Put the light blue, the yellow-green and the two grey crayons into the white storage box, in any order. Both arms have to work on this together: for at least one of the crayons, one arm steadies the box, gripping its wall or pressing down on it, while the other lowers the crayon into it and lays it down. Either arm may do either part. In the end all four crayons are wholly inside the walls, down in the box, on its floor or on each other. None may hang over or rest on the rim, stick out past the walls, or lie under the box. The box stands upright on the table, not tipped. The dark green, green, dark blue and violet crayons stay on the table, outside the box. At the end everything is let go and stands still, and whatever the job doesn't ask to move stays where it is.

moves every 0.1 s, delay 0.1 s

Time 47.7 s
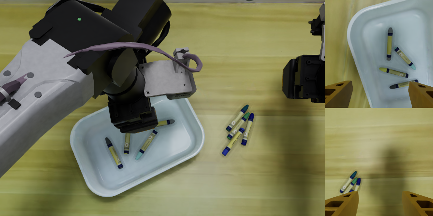C575 R557624297501594533600500495045 L487630289514599503521500402059

L500493496
L500493496
L499494496
L499496496
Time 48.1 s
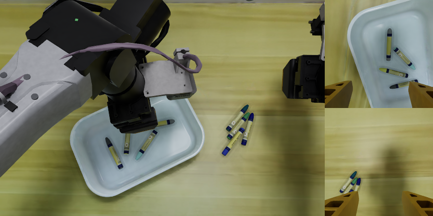C575 R557624297501594533600500495045 L488629289515599504520501402059

L499499497
L499502497
L499503498
L499503498
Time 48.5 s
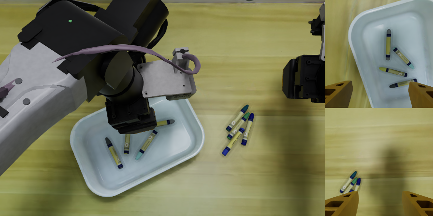C575 R557624297501594533600500495045 L488628288516599505520501402059

L499503498
L499503498
L499502499
hold
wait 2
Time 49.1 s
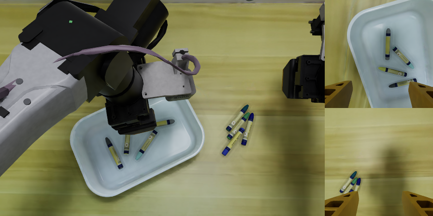C575 R557624297501594533600500495045 L487628288516599504520501402059

hold
hold
hold
hold
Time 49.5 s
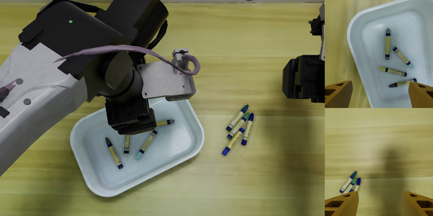C575 R557624297501594533600500495045 L487628288516599504520501402059

hold
hold
hold
hold
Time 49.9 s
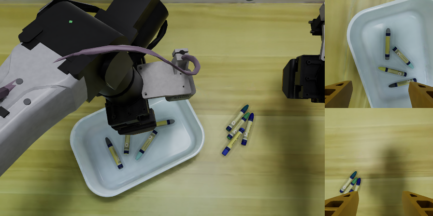C575 R557624297501594533600500495045 L487628288516599504520501402059

hold
hold
hold
hold
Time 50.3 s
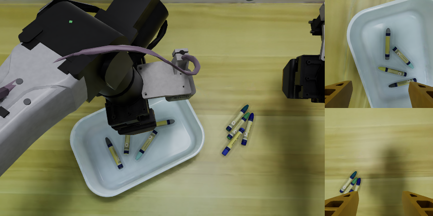C575 R557624297501594533600500495045 L487628288516599504520501402059

done
